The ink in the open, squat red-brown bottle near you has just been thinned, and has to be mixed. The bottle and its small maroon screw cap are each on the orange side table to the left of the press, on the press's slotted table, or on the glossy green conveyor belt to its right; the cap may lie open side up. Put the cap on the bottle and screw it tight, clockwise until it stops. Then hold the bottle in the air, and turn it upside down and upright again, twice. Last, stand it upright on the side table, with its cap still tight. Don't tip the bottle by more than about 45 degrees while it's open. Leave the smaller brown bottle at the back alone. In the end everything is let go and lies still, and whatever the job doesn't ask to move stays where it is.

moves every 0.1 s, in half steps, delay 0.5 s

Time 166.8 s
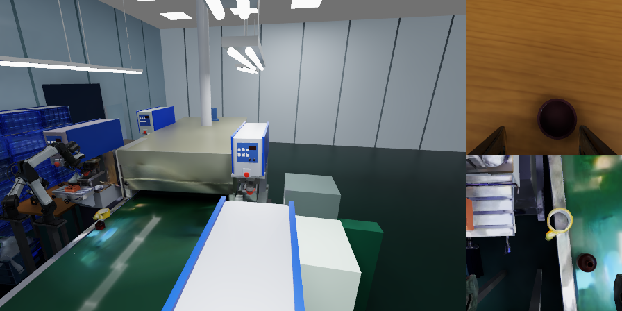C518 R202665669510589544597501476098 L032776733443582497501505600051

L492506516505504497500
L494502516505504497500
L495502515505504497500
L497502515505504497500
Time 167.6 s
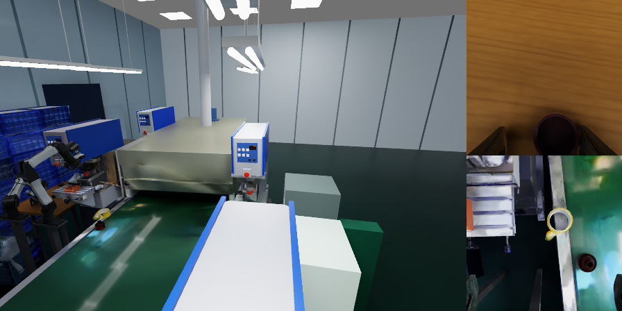C518 R202665669510589544597501476098 L030778734442582497501505600051

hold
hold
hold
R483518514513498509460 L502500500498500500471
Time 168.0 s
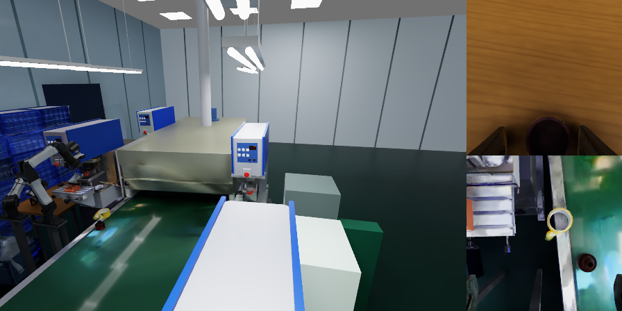C518 R202665669510589544597501476098 L029778736443582499502502600051

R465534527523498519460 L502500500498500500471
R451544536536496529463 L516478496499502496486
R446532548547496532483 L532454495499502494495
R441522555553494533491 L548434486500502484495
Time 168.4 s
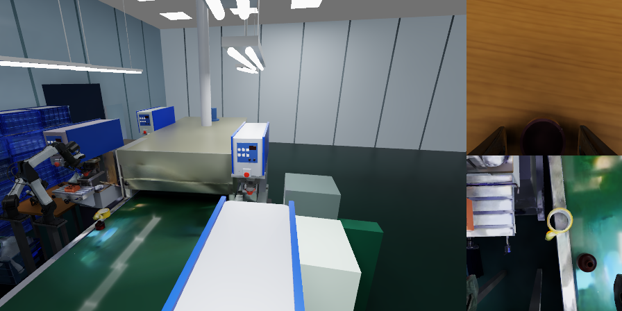C518 R202665669510589544597501476098 L029778736443582500502502600051

R440518559553492535500 L557416480502504475500
R436516558554490537500 L562402483506504466506
R433514555554486537500 L562398485511504460500
R430510550552484539500 L565408478512502456500
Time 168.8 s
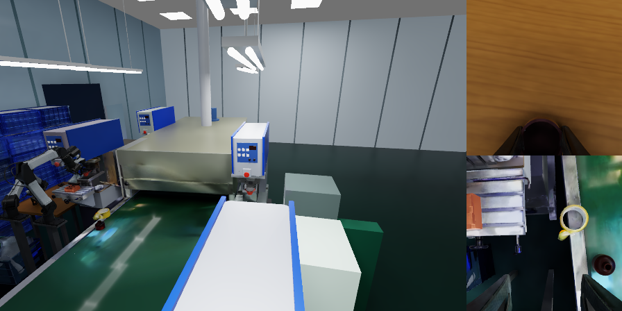C518 R196676670500587549596513477043 L030778736444583500503502600027

R429506546552482539500 L572420464511502450500
R427500540550480539500 L572430456510502446500
R424498535549478540500 L569432455510502446500
R424490528547476540500 L570428459512504448500
